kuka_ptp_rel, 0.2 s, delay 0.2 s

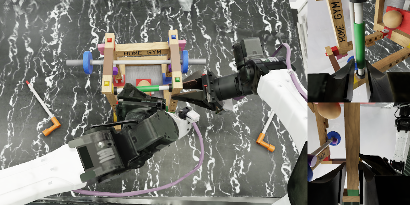R joints 10 104 72 -52 -60 100, 314 -86 187, -8 87 -50, -100 -8 1, 20. L joints -63 92 72 -27 -46 46, 293 25 224, 86 -11 -51, -51 -6 -86, 13. Camera 61 -27 803, 34 0 -94, 4 -100 2

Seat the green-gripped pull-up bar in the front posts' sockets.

R: GRIP(6.8)
L: PTP_REL {A1 0.02, A2 -0.25, A3 -0.37, A4 0.32, A5 0.03, A6 0.39}
L: GRIP(0.0)
